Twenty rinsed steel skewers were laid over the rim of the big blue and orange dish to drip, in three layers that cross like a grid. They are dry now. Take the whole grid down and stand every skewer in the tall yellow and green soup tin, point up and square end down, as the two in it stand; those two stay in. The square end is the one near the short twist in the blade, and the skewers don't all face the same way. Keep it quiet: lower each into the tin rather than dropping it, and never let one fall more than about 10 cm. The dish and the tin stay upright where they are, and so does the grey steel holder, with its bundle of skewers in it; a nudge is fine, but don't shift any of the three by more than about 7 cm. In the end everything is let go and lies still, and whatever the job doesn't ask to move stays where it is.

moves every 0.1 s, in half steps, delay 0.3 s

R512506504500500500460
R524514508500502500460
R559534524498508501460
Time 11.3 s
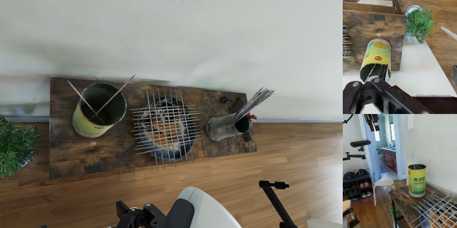C557 R514580234489598519403493478088e573526113

R592552538496516501460
R627572553492532503460
R649586560490544501461
R658594563488556502471
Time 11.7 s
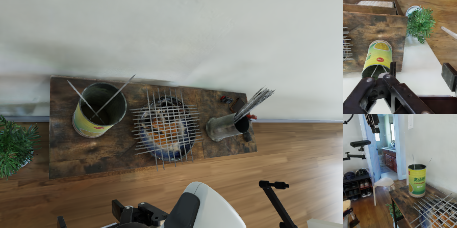C557 R517582235489598518402493481062e573525113

R661598564485562501480
R658598563485566501489
R656598564485568499500
R654600564487570498500
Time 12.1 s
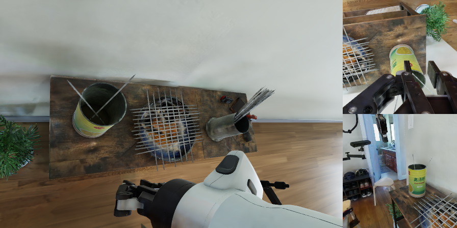C557 R538594244491599514401490503025e570524117

R652600565486570496500
R652600565486570496500
R653600567485570495500
R654598570485570495500
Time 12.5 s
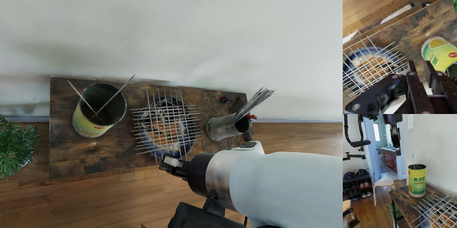C557 R562608253494599509408490537019e567521128

R653598573485570495500
R654602575487570492500
R655604577487570492500
R652608576488568489500
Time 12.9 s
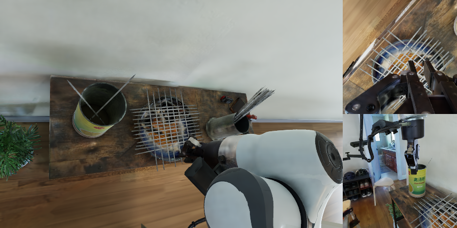C557 R582621259497600505423494564019e567519142

R652612576488568489500
R642612571490560489500
R632612568490552491500
R609600557493536492500
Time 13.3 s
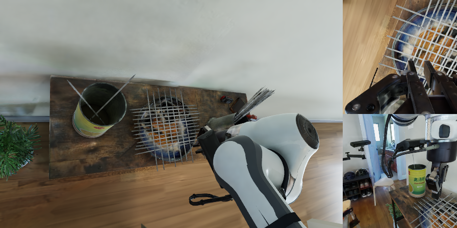C557 R606639269500600499453501588019e574522166

R588590550495522493500
R558566537498512494500
R537546525499508496500
R521522516
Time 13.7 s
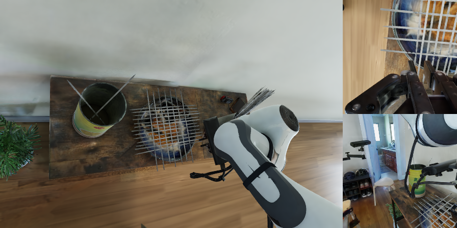C557 R624655276502600494475507597019e581529184

R512506511
R509496507
R508494504
R507496502
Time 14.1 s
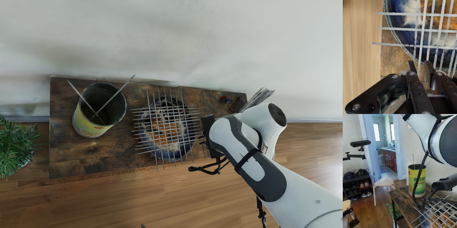C557 R629663279503600492478508597019e584535192

R504498499
hold
hold
hold
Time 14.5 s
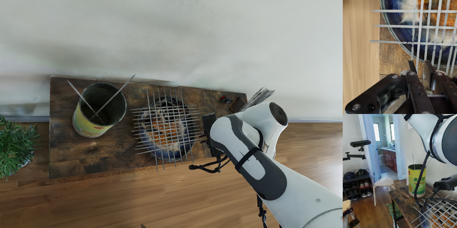C557 R630663280504600493480508598019e584535192

hold
R499508498
R500516500
R499536504
R499552509496498499500
R498562511
R499562515496500499500
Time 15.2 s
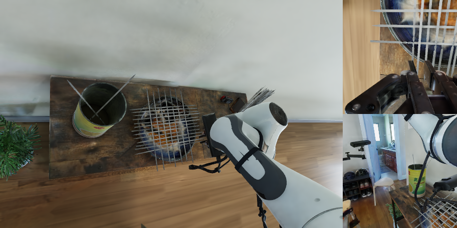C557 R630663280504600493480508598019e584535192

R498550518
R498536518
R497518516
R496508514
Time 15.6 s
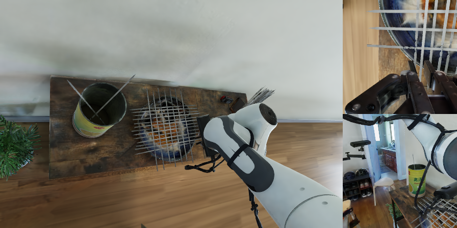C557 R630671280504599490480511597019e585539197

R496502512
R495500510
R494500508
R494502506
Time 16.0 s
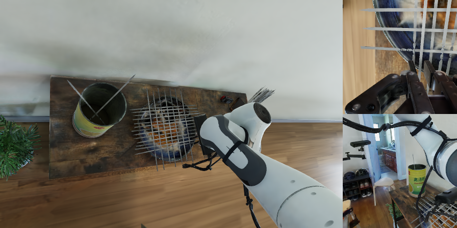C557 R631675281504599489480511597019e586541199

R494502506
R495502504
R497502503
hold
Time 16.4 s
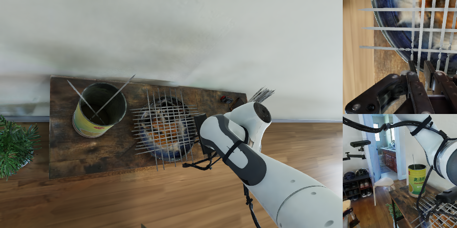C557 R631675281504599490480511597019e586541199

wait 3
R498506501
R494510502500498500500
R496516499
R496518499
R499514496
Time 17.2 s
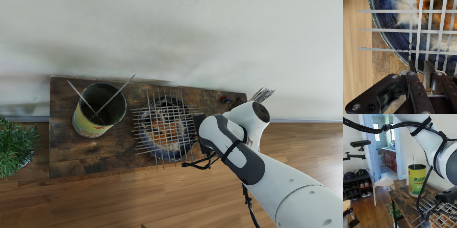C557 R630675282504599490480511597019e585542200

R499510496
R499506496
hold
hold
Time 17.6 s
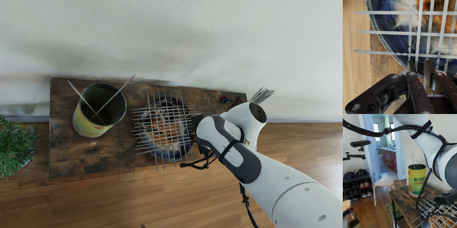C557 R629677282504599490480511597019e586543201

hold
hold
hold
hold
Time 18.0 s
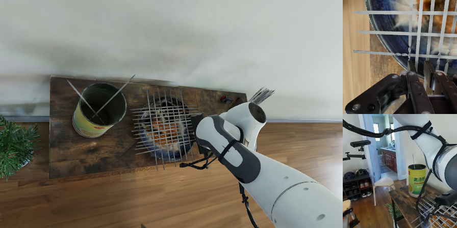C557 R629678282504599490480511597019e586543201

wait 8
R499500496498500501482
R499500496498500501482
R499500496498500501484
R501500496498500501493
hold
hold
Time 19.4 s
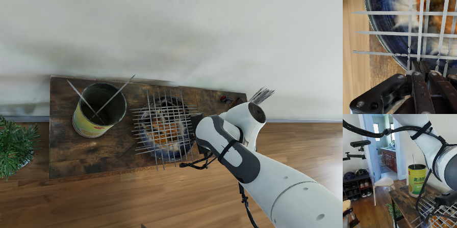C557 R629678282504599490479510597005e586543201

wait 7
R500490494
R501478491
R493448481499498503497
R485418476
R466372470504480511497
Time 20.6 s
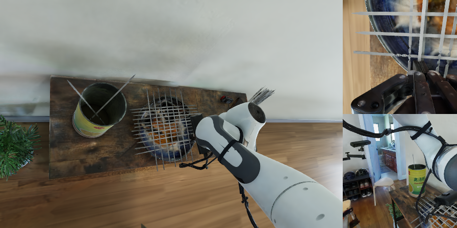C557 R629678282504599490480511597003e586542201

R447338464507464521497
R427324462511448532497
R415326462517438541497
R411338466520430546497
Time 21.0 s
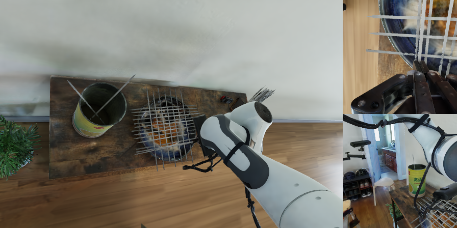C557 R628670279502599488475512596004e584538196

R413348469525426546497
R410358474529426545497
R408362480534428543497
R405364485539428544497
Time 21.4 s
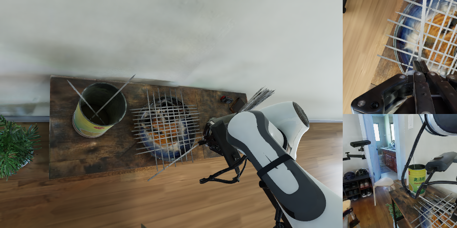C557 R616647274485598491446500584004e581528182

R404364487543430542497
R405364489546432541497
R404364492550434540497
R403364496554436538497
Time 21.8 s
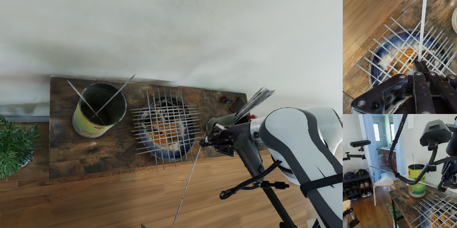C557 R602629271465594495422474557004e578524172

R403366501556438538497
R402366505560440536497
R401368509563442535497
R399370515567446534497
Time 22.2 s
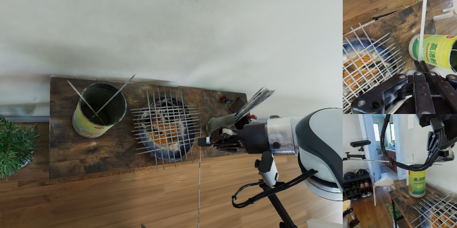C557 R587611268446584499417448521004e575521164

R398372517569448533497
R395374520573452532497
R394374523575454533497
R390378526577458532497
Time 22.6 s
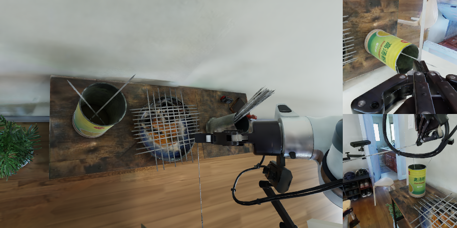C557 R572594268430572504429432480004e573520158

R391382528579460531497
R389388535580464529497
R389392539583468530497
R388398548585472529497
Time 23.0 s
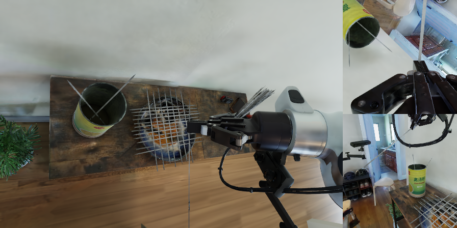C557 R555577271417556508451436441004e571519155

R387404557587476529497
R385416577583482526497
R384428596581488524497
R398448606564494518497
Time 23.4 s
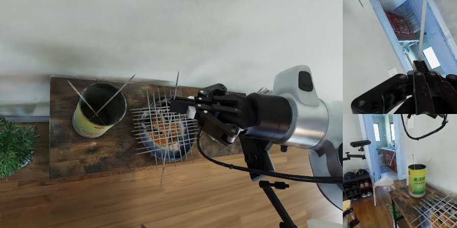C557 R537563275408537511473459413004e570519154

R412464612547496513497
R441476597531498508497
R462480584519500506497
R483482561514502504497
